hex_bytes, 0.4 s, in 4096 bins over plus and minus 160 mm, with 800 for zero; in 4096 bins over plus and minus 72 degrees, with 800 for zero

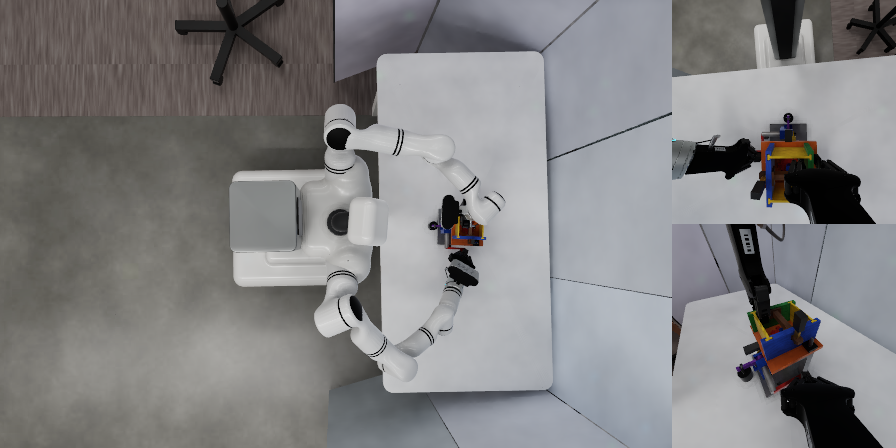R 434 1930 -37, 36 71 61, 87 -1 -50, 0. L 409 1852 85, 0 100 -2, 5 2 100, 18. Camera 2007, 0 100 3, 100 0 0

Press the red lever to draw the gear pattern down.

7BB7F9840800800800FFF800800800800800800B0B
